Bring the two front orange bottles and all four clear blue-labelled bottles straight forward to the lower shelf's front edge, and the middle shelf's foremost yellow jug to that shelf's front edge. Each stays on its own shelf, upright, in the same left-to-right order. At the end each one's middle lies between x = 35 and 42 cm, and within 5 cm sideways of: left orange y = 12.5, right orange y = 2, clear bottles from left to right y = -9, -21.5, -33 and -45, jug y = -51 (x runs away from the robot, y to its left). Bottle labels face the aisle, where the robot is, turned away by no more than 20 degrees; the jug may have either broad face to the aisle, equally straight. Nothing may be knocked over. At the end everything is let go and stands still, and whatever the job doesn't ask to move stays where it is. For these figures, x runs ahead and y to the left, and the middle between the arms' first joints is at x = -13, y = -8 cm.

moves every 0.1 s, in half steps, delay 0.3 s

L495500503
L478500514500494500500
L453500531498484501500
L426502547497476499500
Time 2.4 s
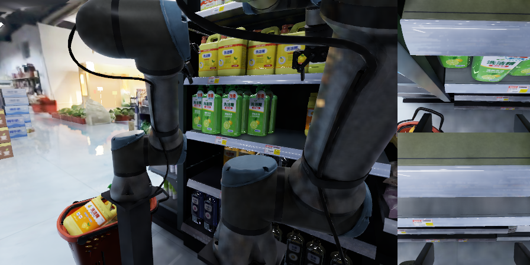C512 R599497418530588537578499438088 L483499508531588537579498438088

L399502558497470499500
L374502563497464499500
L349502562494456499500
L323504556494452499500
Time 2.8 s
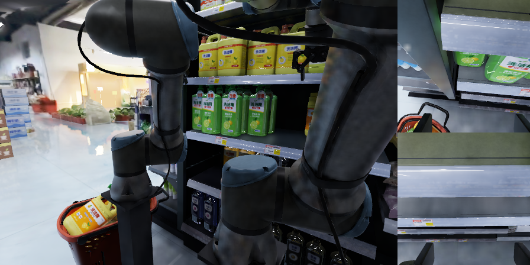C512 R599497418530588537578499438088 L471499515526588540586498449088

L301506544494448499500
L281506526494446499500
L268506506495442496500
L259508481495440496500
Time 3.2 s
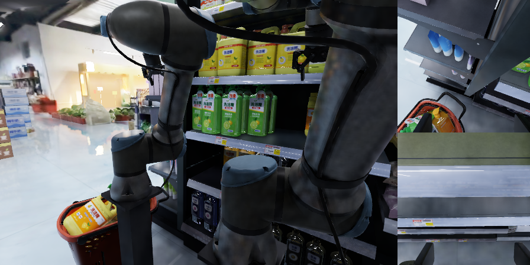C512 R599497418530588537578499438088 L435500526512590543598495481088

L257510453495438496500
L258510426495438496500
L266512399497438495500
L281512377497440495500
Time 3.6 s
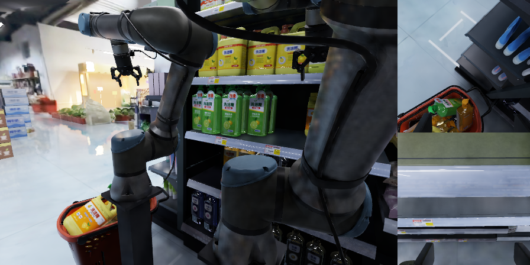C512 R599497418530588537578499438088 L397502523500591542599493515088

L300512359497444495500
L323512347497446495500
L346514341498450494500
L372512340499454496500
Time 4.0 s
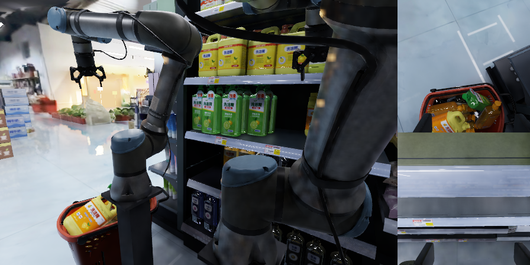C512 R599497418530588537578499438088 L352504498486592536583491555088

L394510349499458496500
L419510364499464496500
L439508387499470496500
L459506414499480498500
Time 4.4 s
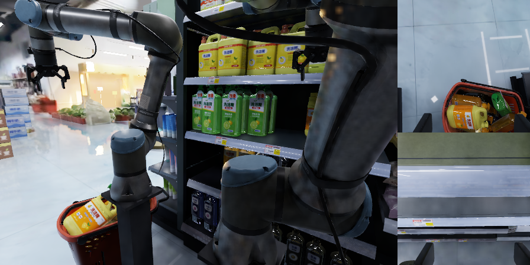C512 R599497418530588537578499438088 L330506473480593531565489575088

L477502448500488500500
L490502478
L497500495
hold
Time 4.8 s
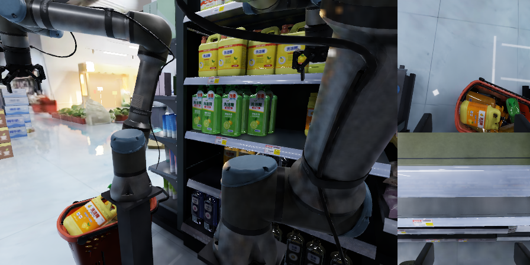C512 R599497418530588537578499438088 L322507455477593528553488584088

hold
hold
R506506498489494491460
R514510496479488480460
R517512496472482473460
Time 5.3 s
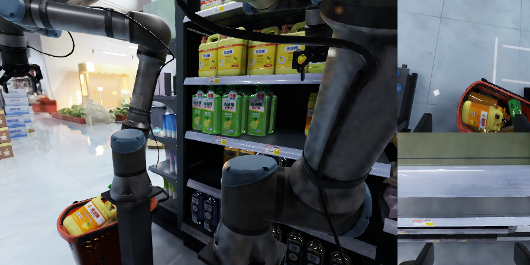C512 R599497418530588537578499438088 L321507455476593528553488584088

R517510496472482473475
R516514494471482474491
R514514493469484472500
R513514494471482474500
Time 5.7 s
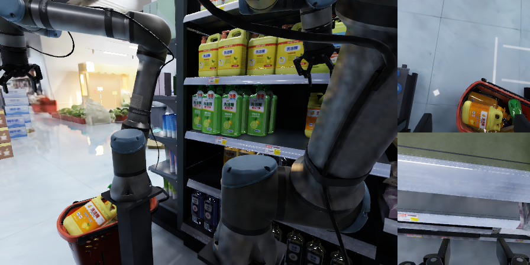C512 R602499417542587526582476448047 L321507455476593528553488584088

R513514494471482474500
R513514494469480475500
R513514494469482475500
R511512495469482475500
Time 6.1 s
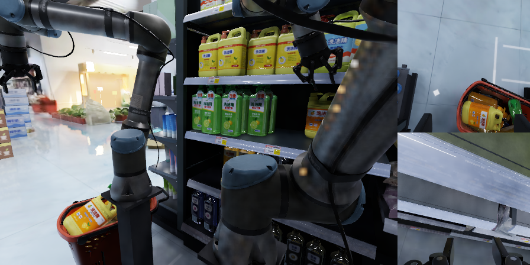C512 R604502416552584516582456462046 L321507455476593528553488584088

R511514495472482476500
R512514497470480477500
R513514494470480477500
R514512496469480475500
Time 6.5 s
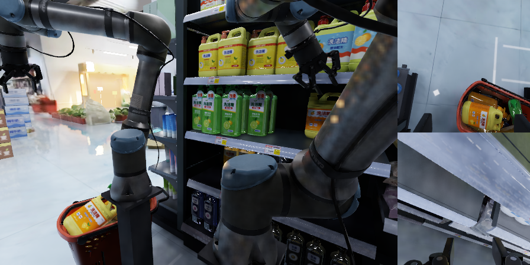C512 R607504415564577507576438482046 L321507455476593528553488584088

R511512495471480474500
R512512497469482475500
R512512497470482477500
R512512497470482477500
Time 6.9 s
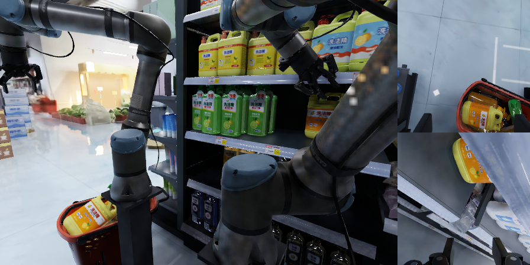C512 R609506414576565501565424507046 L321507455476593528553488584088

R512512497470480477500
R512512497469482475500
R515510497469482475500
R515510497469482475500
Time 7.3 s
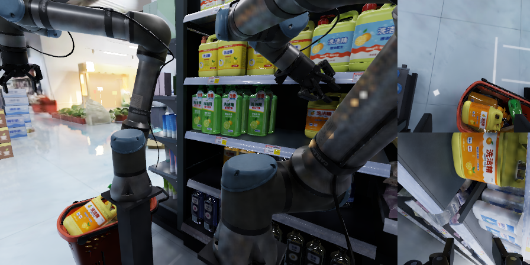C512 R611508413584554499553419527046 L321507455476593528553488584088

R515510497469482475500
R512512497469482475500
R513510498470482477500
R513510498470482477500
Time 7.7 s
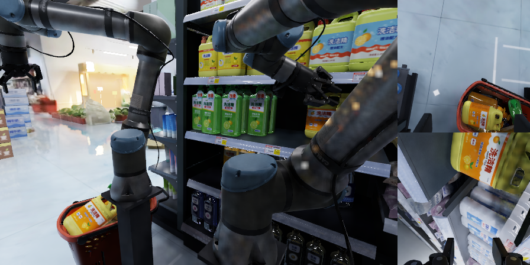C512 R614510413592540500535420548046 L321507455476593528553488584088

R515510497469482475500
R515512497469482475500
R515512497467484476500
R513510498467484476500
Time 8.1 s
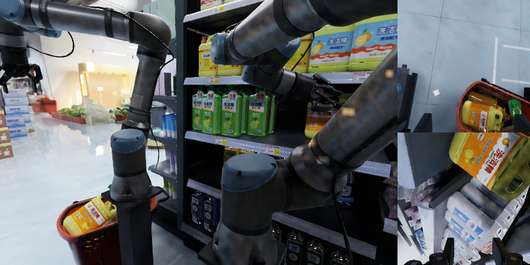C512 R617512412597526504517427567046 L321507455476593528553488584088

R513510498467484476500
R513512498471484478500
R513512498472484480500
R511508498480488484500
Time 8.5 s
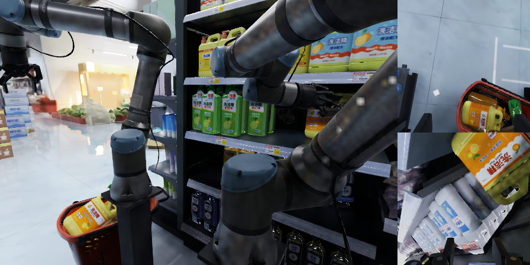C512 R620514412599510511496444583046 L321507455476593528553488584088

R511508498481490486500
R508508497482492488500
R508510497479490487500
R506506498486492490500
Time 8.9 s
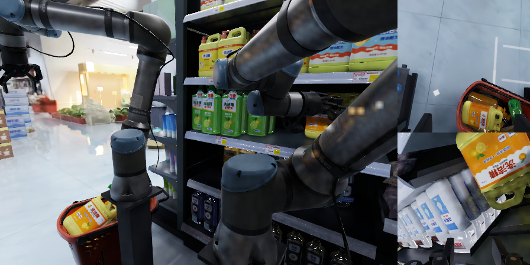C512 R621516411598503518486455588046 L321507455476593528553488584088

R506506498487492492500
R504506499487494492500
R504506499486492490500
R504506499486494490500
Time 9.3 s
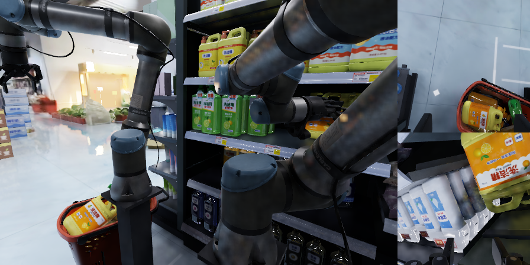C512 R623517411597498523478466591046 L321507455476593528553488584088

R504504499490494492500
R503504498488494493500
R503504498491494494500
R503506498488494493500
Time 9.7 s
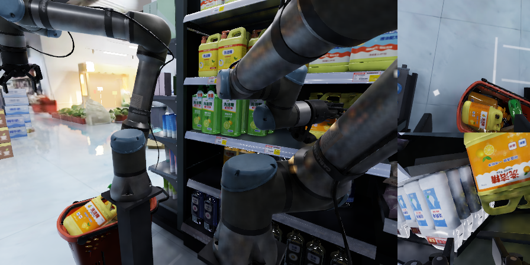C512 R623518411596495527472475593046 L321507455476593528553488584088

R503506498491494494500
R503504498489494495500
R503504498491494494500
R503504501491496494500
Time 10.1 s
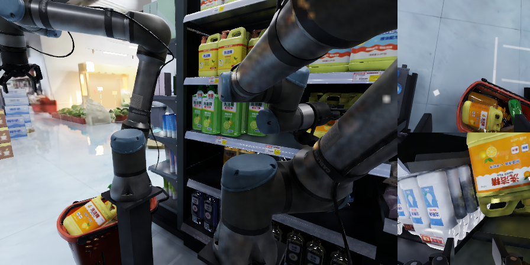C512 R624519411595493531468483593046 L321507455476593528553488584088

R502504499491494494500
R502504499488492493500
R503506498486490493500
R502506499484490491500
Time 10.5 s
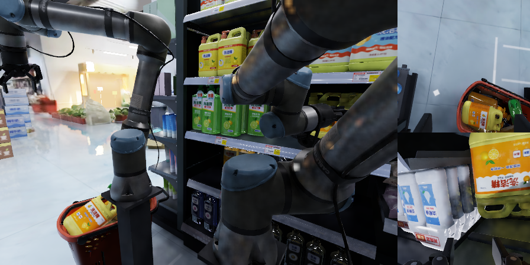C512 R625519411593491536463490592046 L321507455476593528553488584088

R502504499487494492500
R502502499494496494500
hold
hold
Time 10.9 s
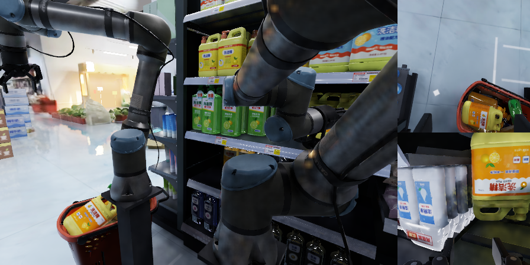C512 R625520411590490541458499591046 L321507455476593528553488584088

hold
hold
R504500509500504500500
R507496522500506500500
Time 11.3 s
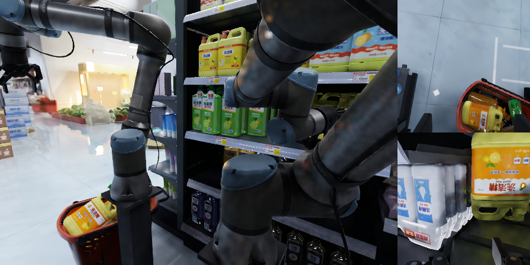C512 R625520411590489542458500591046 L321507455476593528553488584088

R511494531502508499500
R511492531501508497500
R512492528501510497500
R510492522502508499500
R511492524502506499500
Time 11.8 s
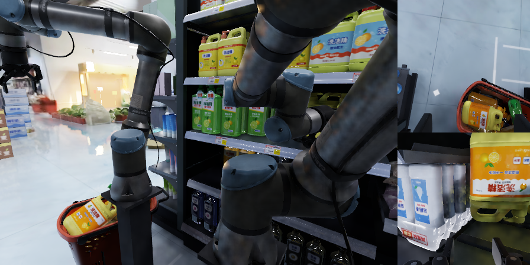C512 R627520416592489537463500593046 L321507455476593528553488584088

R511492527502506499500
R511492531501508497500
R512492528502510499500
R513492530502510499500
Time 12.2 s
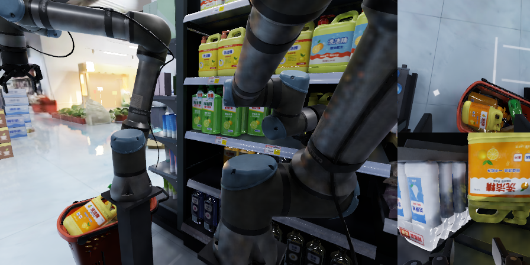C512 R629519420593488534466500594046 L321507455476593528553488584088

R513492530502508499500
R508496519
R508494519501506497500
R510492522502508499500
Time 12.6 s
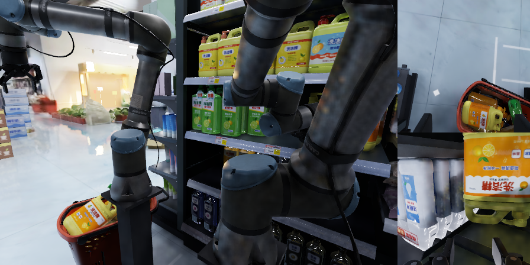C512 R631518425595487528472500596046 L321507455476593528553488584088

R513492530502510499500
R513492530502508499500
R512494528501508497500
R512492528501508497500
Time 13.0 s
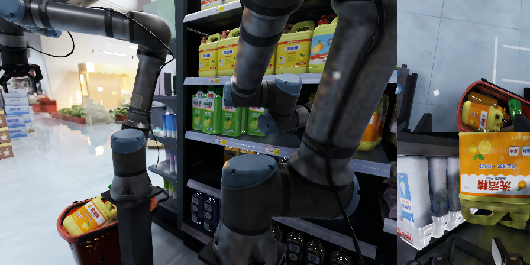C512 R633517430596486523477500597046 L321507455476593528553488584088

R512492528499508498500
R512492528500508500500
R513494530502508499500
R513494530502510499500
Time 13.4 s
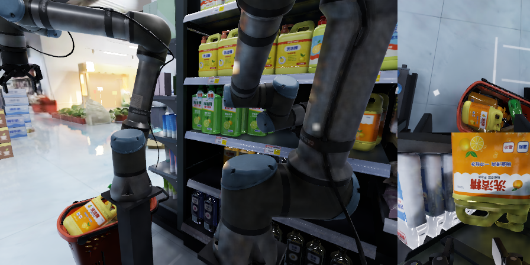C512 R634516434597484519481500598046 L321507455476593528553488584088

R513492530501510497500
R508494519500506500500
R508494519502506499500
R510494522502506499500
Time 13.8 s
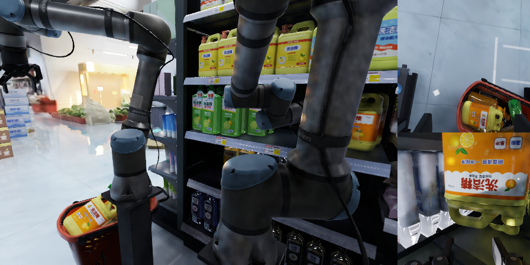C512 R636515440598484513487500599046 L321507455476593528553488584088

R512492528501508497500
R512492528501508497500
R509494521501508497500
R510494522500508500500
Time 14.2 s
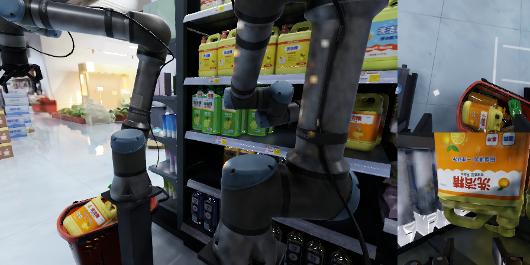C512 R638514445598483509491500600046 L321507455476593528553488584088

R511494524500508500500
R512492528502508499500
R512494525501508497500
R508496519
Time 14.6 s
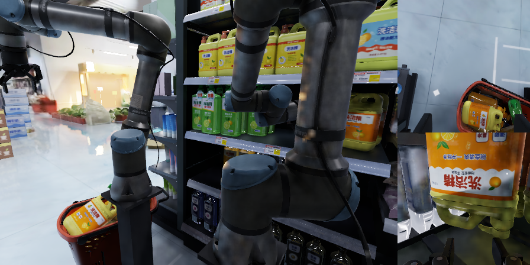C512 R640514449598482504496500600046 L321507455476593528553488584088

R508496516500504500500
R506496516502504499500
R508494519502506499500
R507496517
